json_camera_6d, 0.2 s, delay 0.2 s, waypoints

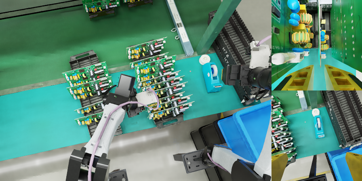R 355 -56 680, -1 -18 98, 100 -1 1, 94. L 23 58 880, 46 10 88, 30 92 -26, 15. Camera 939, 0 -31 -95
{"right": {"position": [0.355, -0.056, 0.680], "rotation": [-0.004, -0.983, -0.181, 1.000, -0.005, 0.005], "gripper": 0.094}, "left": {"position": [0.023, 0.058, 0.880], "rotation": [0.838, -0.381, -0.390, 0.299, 0.919, -0.256], "gripper": 0.015}}

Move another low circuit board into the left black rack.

{"right": {"position": [0.355, -0.056, 0.680], "rotation": [-0.010, -0.983, -0.182, 1.000, -0.012, 0.008], "gripper": 0.094}, "left": {"position": [0.026, 0.058, 0.879], "rotation": [0.833, -0.378, -0.404, 0.292, 0.920, -0.259], "gripper": 0.016}}
